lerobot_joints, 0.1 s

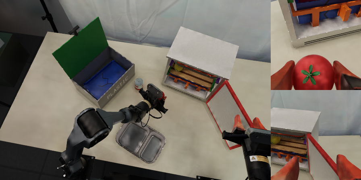R joints -2 31 -43 15 35 -16, 219 -294 356, 96 -2 -29, -1 -100 2, 51. L joints -45 115 -56 -21 -23 14, 388 -21 80, 71 -46 -54, -55 -83 -1, 49. Camera -19 33 970, 42 7 -90, 17 -99 0
{"right_j1.pos": -2.2, "right_j2.pos": 31.3, "right_j3.pos": -42.7, "right_j4.pos": 15.2, "right_j5.pos": 34.7, "right_j6.pos": -15.6, "right_grip.pos": 52, "left_j1.pos": -45.2, "left_j2.pos": 115.0, "left_j3.pos": -55.6, "left_j4.pos": -21.1, "left_j5.pos": -23.3, "left_j6.pos": 14.1, "left_grip.pos": 50}

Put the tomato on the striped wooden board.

{"right_j1.pos": -2.2, "right_j2.pos": 31.3, "right_j3.pos": -42.7, "right_j4.pos": 15.2, "right_j5.pos": 34.7, "right_j6.pos": -15.6, "right_grip.pos": 51, "left_j1.pos": -47.8, "left_j2.pos": 117.4, "left_j3.pos": -60.6, "left_j4.pos": -23.5, "left_j5.pos": -27.6, "left_j6.pos": 15.9, "left_grip.pos": 45}
